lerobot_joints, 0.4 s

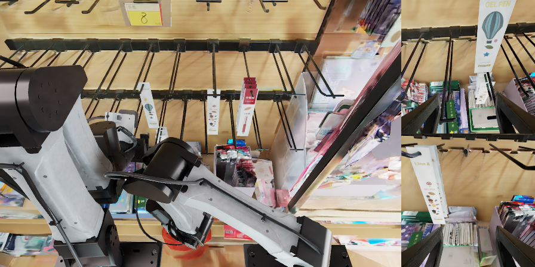R joints 66 164 48 83 62 27, 278 69 376, 97 0 -25, 1 -100 5, 60. L joints 4 103 5 70 7 4, 317 194 524, 88 -6 -47, -7 -100 -1, 62. Camera -82 -1 1051, 61 2 -79, 2 -100 -1
{"right_j1.pos": 66.0, "right_j2.pos": 164.0, "right_j3.pos": 48.2, "right_j4.pos": 83.0, "right_j5.pos": 62.3, "right_j6.pos": 27.0, "right_grip.pos": 62, "left_j1.pos": 4.1, "left_j2.pos": 103.2, "left_j3.pos": 4.9, "left_j4.pos": 70.3, "left_j5.pos": 7.0, "left_j6.pos": 4.1, "left_grip.pos": 63}

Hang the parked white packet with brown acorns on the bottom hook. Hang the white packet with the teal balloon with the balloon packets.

{"right_j1.pos": 64.1, "right_j2.pos": 143.8, "right_j3.pos": 32.0, "right_j4.pos": 80.0, "right_j5.pos": 60.4, "right_j6.pos": 28.7, "right_grip.pos": 63, "left_j1.pos": -7.8, "left_j2.pos": 108.2, "left_j3.pos": 6.8, "left_j4.pos": 74.2, "left_j5.pos": -6.3, "left_j6.pos": -4.0, "left_grip.pos": 63}
